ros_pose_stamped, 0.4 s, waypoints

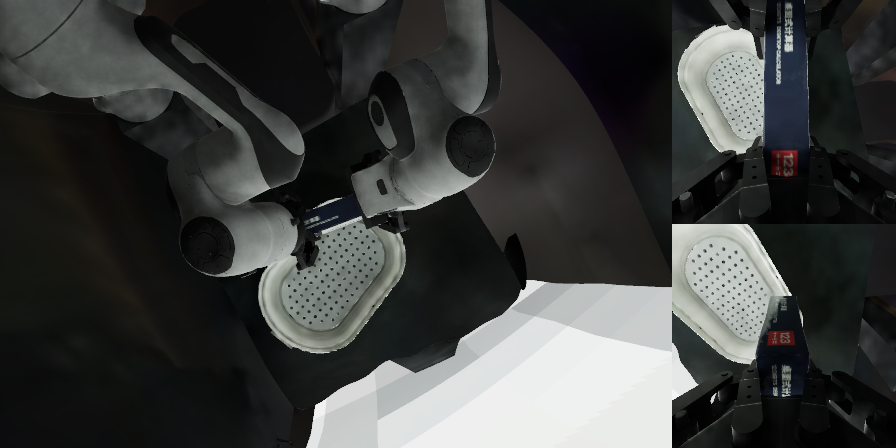R 418 -62 217, 4 34 -94, -99 10 0, 31. L 429 43 222, -4 -33 -94, -99 10 0, 31. Camera 485 -47 1252, -5 2 -100, 45 89 0
right_pose: {position: {x: 0.4180, y: -0.0624, z: 0.2172}, orientation: {x: -0.659, y: 0.732, z: 0.117, w: 0.130}}
right_gripper: {position: 0.0313}
left_pose: {position: {x: 0.4285, y: 0.0427, z: 0.2216}, orientation: {x: 0.661, y: -0.731, z: 0.113, w: 0.128}}
left_gripper: {position: 0.0314}

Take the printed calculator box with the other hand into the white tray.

right_pose: {position: {x: 0.4177, y: -0.0633, z: 0.2170}, orientation: {x: -0.658, y: 0.733, z: 0.113, w: 0.131}}
right_gripper: {position: 0.0000}
left_pose: {position: {x: 0.4270, y: 0.0440, z: 0.2284}, orientation: {x: 0.658, y: -0.732, z: 0.119, w: 0.130}}
left_gripper: {position: 0.0795}
